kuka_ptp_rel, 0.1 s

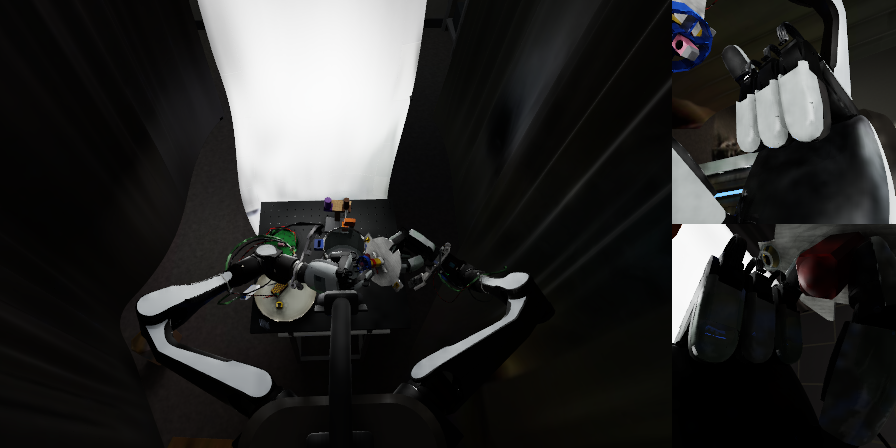R joints -61 -56 76 -16 81 38, 354 -138 216, -40 80 45, -90 -43 -4, 26, tips 39 97 69, 43 48 76, 23 76 1, 39 72 -12, 53 71 -25. L joints 18 -57 53 72 -73 66, 309 -50 273, 17 -72 -67, -69 -58 44, 54, tips 31 -113 78, 36 -37 86, 15 -76 10, 30 -76 -4, 44 -76 -15. Camera -127 35 1157, 54 -3 -84, -4 -100 1

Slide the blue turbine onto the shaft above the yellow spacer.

R: GRIP(0.0)
L: PTP_REL {A1 -0.67, A2 1.99, A3 -0.86, A4 0.35, A5 -0.95, A6 -1.17}
L: GRIP(60.4)
